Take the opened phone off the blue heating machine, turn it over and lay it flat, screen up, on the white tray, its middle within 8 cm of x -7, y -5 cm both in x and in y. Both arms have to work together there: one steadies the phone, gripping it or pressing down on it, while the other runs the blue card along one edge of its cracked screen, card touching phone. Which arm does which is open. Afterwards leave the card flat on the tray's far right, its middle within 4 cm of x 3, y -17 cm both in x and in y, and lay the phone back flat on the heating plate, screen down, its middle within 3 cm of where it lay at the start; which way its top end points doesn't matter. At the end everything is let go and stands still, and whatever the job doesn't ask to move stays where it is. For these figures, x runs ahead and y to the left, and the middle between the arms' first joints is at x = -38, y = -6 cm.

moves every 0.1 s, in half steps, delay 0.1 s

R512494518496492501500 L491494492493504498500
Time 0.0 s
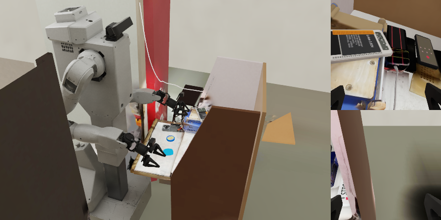C535 R496796554587538468465501406089e349784613 L538797670587537468478471407089e382784701

R522492534490486503500 L479492481488506497500
R547480575478468507500 L458478467474514493500e469484558
R566468601469456509500 L438470458463520492500e458476579
R575462622463446509500 L416458452456528489500e446464589
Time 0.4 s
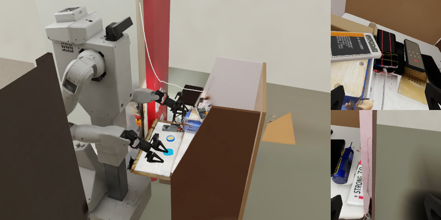C535 R502795566589539477479491403089e350785606 L534793665586529458471460413089e379782704

R574462618459444507500 L408456461454526488500
R569468619458442508500 L414462466456526487500
R567472623456442509500 L420466464453526486500e462468548
R563478624455440511500e617502368 L441486471455524482500e492484550
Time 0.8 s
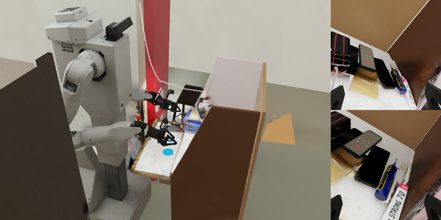C535 R515788591591541502517468407089e360787584 L517783658578502437451440437089e370776717

R560482636453436512500e641494369 L456508477460524478500
R557484644449430513500e664484369 L470528485460520478500
R556488653442422513500e691474370 L474528487457520475500
R559496657441416516500e714466383 L474530490458520477500e546526499
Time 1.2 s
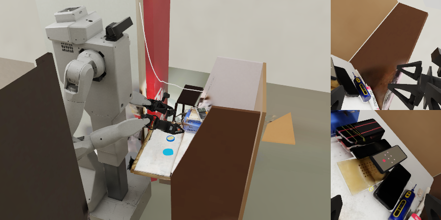C535 R523786610586547519543454422089e375788569 L508783654563469429431435467089e372775723

R564502664439410520500e738456397 L476530499463518479500e547526498
R580516664450410527500e755454429 L484524502475514484500
R596528664459408532500e770450460 L490518500484508490500
R610538663471408541500e781446490 L496506498491502495500
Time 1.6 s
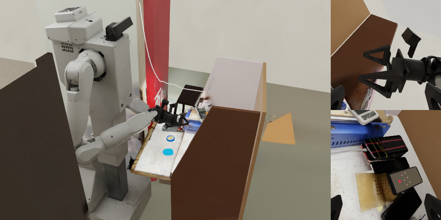C535 R528786625577555534563448442089e393786562 L504787654549446432420441490089e379780723

R626540663480410549500e791438518 L496504495
R632538661490410554500e797428544 L496502495
R639534658496410559500e799416566 L496502495
R641524651502412563500e798402584 L496502495
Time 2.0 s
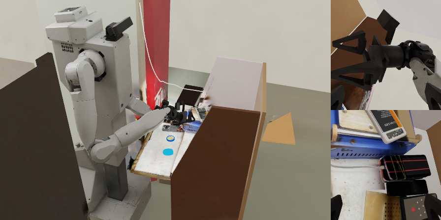C535 R538791639559565548581454462089e414783562 L504787654547443433419443492089e381780722

R642514645506412565500e796388604 L496502495
R638502638510414567500e790372622 L498502497
R636490629512416567500e783354640
R622490623512424562500e754354648 Le502500509
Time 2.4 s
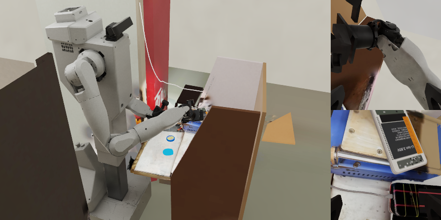C535 R550796652532572562595472483089e438777569 L503787654547443433419442492089e381780722

R605492618512432557500e728354653 Le502500509
R579502611511446545500e680376638
R553514601508460532500e633402622
R532518579505472522500e589430592
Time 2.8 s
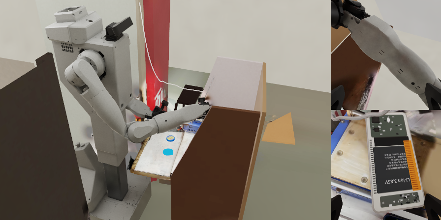C535 R561798664502573569600492506089e460765582 L503787653547442434419442493089e380780722

R518520552503484513500e550456560
R507512522
R499512498
R498516488
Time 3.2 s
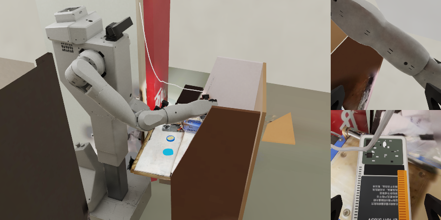C535 R565800674490571569599498516089e471757593 L503787653547442433419442493089e381780723

R498512491
R498506497
R496506498
R497506500
R497506500
R497504500
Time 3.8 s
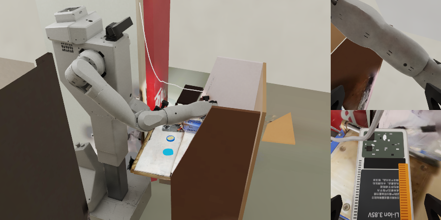C535 R565801673489571569599499516089e470757592 L503787653547442433419442493089e381780723

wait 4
R500502500
R500504503
R500510503
R500516503
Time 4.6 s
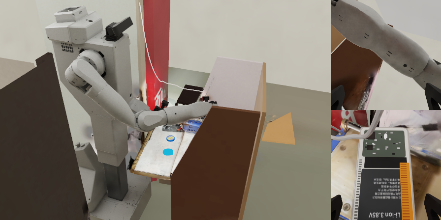C535 R564802672489571569599499516089e470757592 L503787653547442433419442493089e381780723

R500516503
R498514504e502496493
R500512503e504494489
R502510499
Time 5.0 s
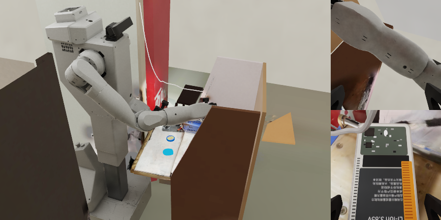C535 R564805674489570570599500516089e470757593 L503787653547442433419442493089e381780723

R507506492
R503504495
R502504496
R503504495
R503504495
R502504496
R502504496
R503504498
R502504496
R500504497
R503502498499502498467
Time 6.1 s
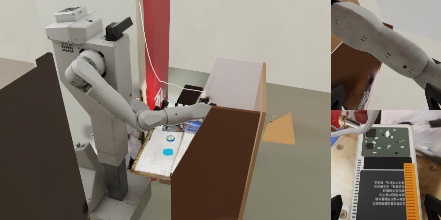C535 R564806674488570570599500516089e471757593 L503787653547442433419442493089e381780723

R506502498499502498467
R507500499499502498480
R500500500500500500484
R499492496500500500484
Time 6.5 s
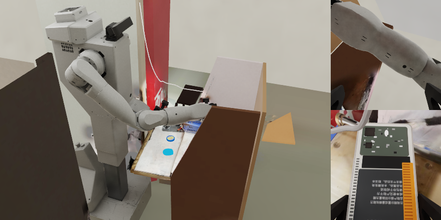C535 R565806673490571570599499515073e471757592 L503787653547442433419442493089e381780723

R498486491500500500484
R497474461
R494466438
R487466410505500503490e483500418
R486466396508502504490e477502411
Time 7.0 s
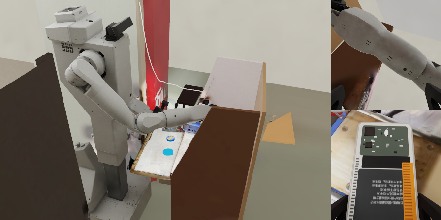C535 R564804664490572568599499515073e469758585 L503787653547442433419442493089e381780723

R461462416519504511490
R443454445528510516490
R413446488543512525490
R389452512549512530490
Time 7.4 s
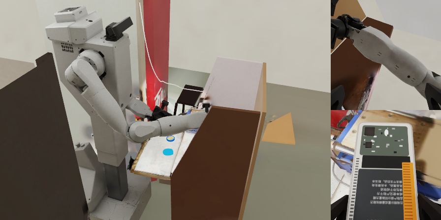C535 R559796647492563577600504507073e460761570 L503787653547442433419442493089e381780723

R386446514555514530490
R393438504556516532490
R401428492559518532490e378568495
R410426487557518529490e380562504
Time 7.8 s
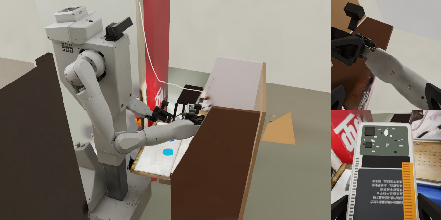C535 R541789648492535593598521501073e442774566 L503787653547442433419442493089e381780723

R431444491545512521490e411546507
R439458500542512517490e412544522
R458472508532508511490
R457474514533510509490
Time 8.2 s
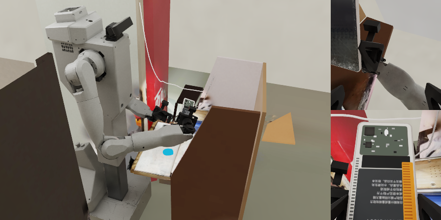C535 R531782644500510599594534496073e425782567 L503787653547442433419442493089e381780723

R466474515529506507490
R466468512538510506490
R473482511529508505490
R469478512535514505490
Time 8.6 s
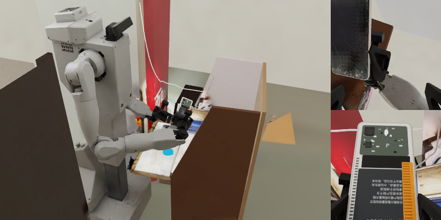C535 R526781645509494599592539495073e415787572 L503787653547442433419442493089e381780723

R472484512528510503490
R464480503541516506490
R460488498543518506490
R469482497539516504490
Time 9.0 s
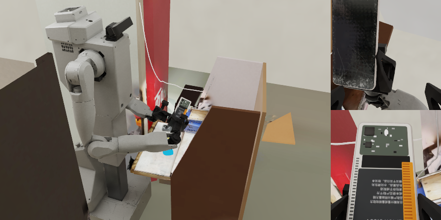C535 R522782646520477595589544492073e403791581 L503787653547442433419442493089e381781723

R462496497538514506490 L513490494496502498500
R460498488543518506490 L527480489492504496500
R471490480539518504490 L552458479483506491500
R474494487528512503490 L570440469477508488500
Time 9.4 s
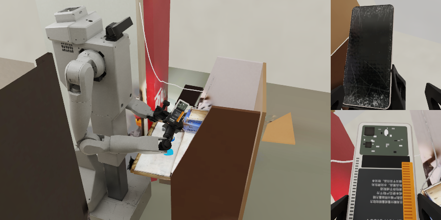C535 R516784643534457584586551492073e391793591 L506786653546440435418443495089e384782721

R485490497516504500490 L564446472480506488500
R495478497510500497490 L548460480485504491500
R501472492508500494490 L520482487492502496500
R501472492508500494490 L502500493
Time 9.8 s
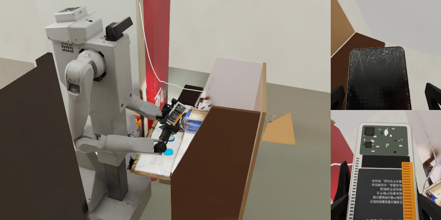C535 R513786643538453580584554492073e385793595 L518776649539429441414449504089e396788716

R501474494509500495490 L496502498
R499476496507498497490
R500482497
R500488497
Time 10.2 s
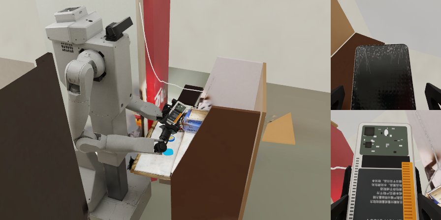C535 R513784643537451579584553493073e386793595 L518776648539429441414449504089e397788715

R500494497
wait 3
L502498496
L502496493
L506490488
L506486485
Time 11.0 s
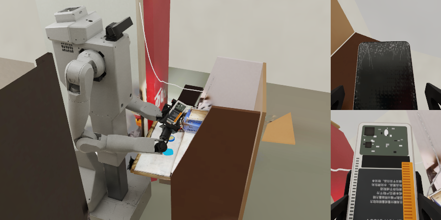C535 R513783642537450578585553494073e386793595 L518776648539429442414449505089e397788715

L507486484
L509482485
L507484489e512502508
L505488493e512502511
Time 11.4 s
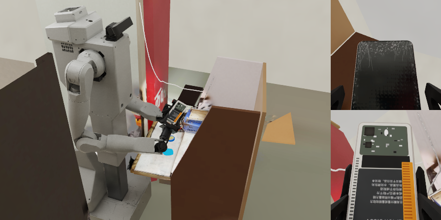C535 R513783642537450578585553494073e386793595 L518775645540429442415448505089e397788714

L502492496
L505496503
L505496503
L504494502
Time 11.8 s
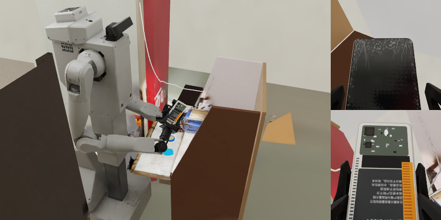C535 R513783642537450578585553494073e386793595 L518774644539429441415448506089e398788714

L504494502
L502496503
hold
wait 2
L500500500500500500467
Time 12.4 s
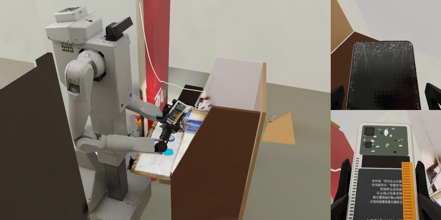C535 R513783642537450578585553494073e386793595 L518774644539429441415448505089e398789715

L500500500500500500467
L500500500500500500480
L500500500500500500484
L500500500500500500484
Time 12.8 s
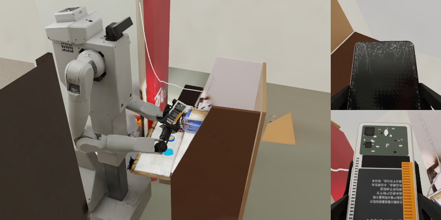C535 R513783642536450578585553494073e386793595 L519774644540429441415448505072e398789715

L500500500500500500484
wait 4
R500500500500502500518
R501500502500502500518
R498500501500500500516
R500506503
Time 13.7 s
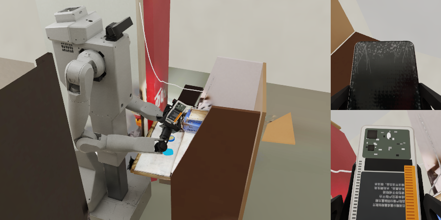C535 R513782642536449578585552494088e386793595 L519774644540430441415447505072e398789715

R500506503
R500504500
hold
R494510487
R489516470
R481538451490506500500
